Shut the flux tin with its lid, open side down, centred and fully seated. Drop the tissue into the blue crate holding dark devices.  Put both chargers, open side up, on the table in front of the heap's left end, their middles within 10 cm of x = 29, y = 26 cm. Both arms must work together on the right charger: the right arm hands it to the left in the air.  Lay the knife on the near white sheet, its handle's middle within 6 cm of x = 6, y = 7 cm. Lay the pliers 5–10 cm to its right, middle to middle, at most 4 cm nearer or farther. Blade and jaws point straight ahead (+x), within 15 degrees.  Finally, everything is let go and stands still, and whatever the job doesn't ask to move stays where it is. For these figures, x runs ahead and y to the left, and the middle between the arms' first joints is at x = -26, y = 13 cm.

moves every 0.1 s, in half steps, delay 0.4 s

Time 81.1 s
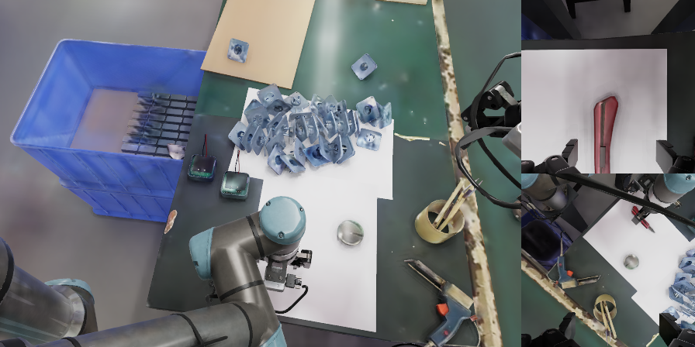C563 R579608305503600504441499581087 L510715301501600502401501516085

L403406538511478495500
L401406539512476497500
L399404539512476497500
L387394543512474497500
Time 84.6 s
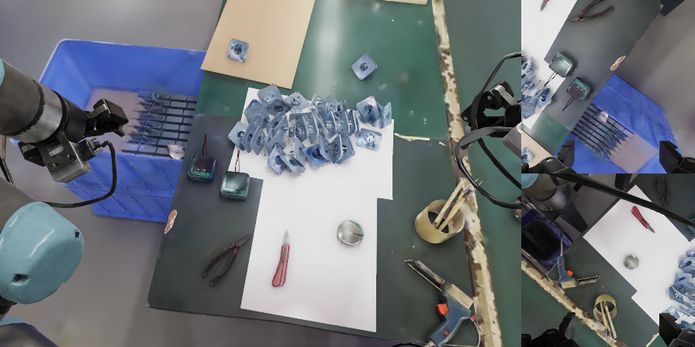C563 R578608306503600504441499581087 L431636333500594533413517454088

R401648603499492502500
R368676605499490502500
R332704596499488502500
R356668572499490502500
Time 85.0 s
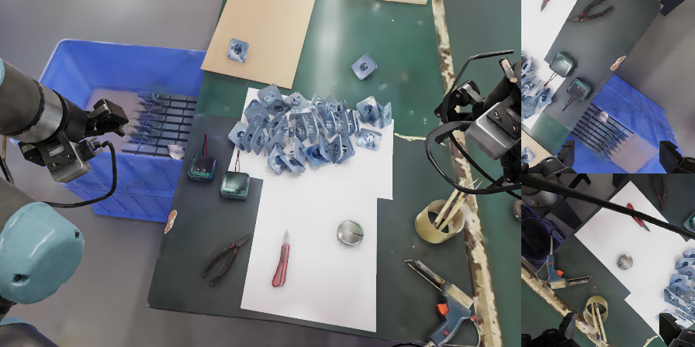C563 R574618314503600504439499580087 L431636333500594533413517454088

R318698561499490502500
R361648538498492501500
R321682522498490501500
R287714497498488501500
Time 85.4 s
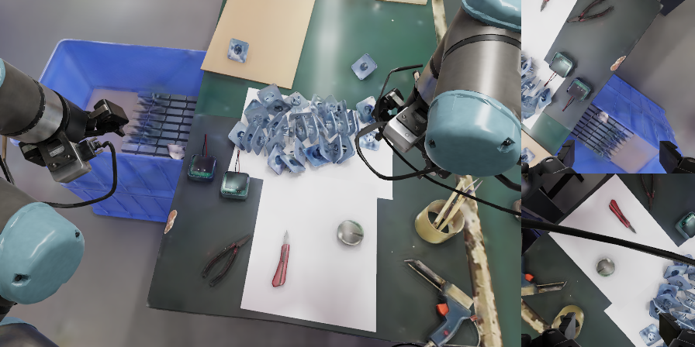C563 R558639328501600503436499577087 L431637333500594533413517454088

R323678491498490501500
R295700461498490501500
R350648462498492501500
R329668435498492501500
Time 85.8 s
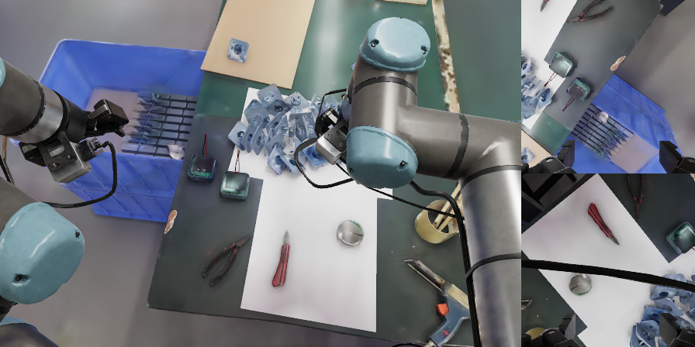C563 R539660334501600503433499574087 L431637333500594533413517454088

R317682405498490501500
R353646415498492501500
R348654392498490501500
R361646378498492501500
